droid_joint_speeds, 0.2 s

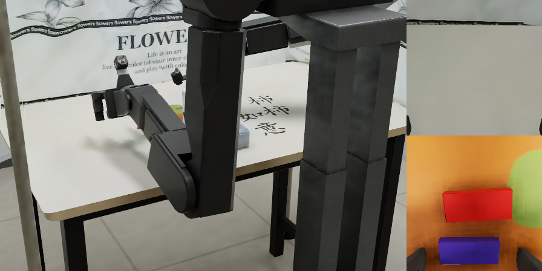R joints -59 16 87 -76 -59 15 71, 433 -4 16, 2 11 -99, 97 -22 0, 69. L joints -4 -6 2 106 5 1 -33, 443 245 77, 93 3 -35, 3 -100 -2, 99. Camera -872 683 601, 81 -42 -41, -46 -89 0

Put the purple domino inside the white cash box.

[-0.01, 0.01, -0.01, 0.00, 0.00, 0.02, 0.00, 0.29, 0.00, 0.00, 0.00, 0.00, 0.00, 0.00, 0.00, 0.01]
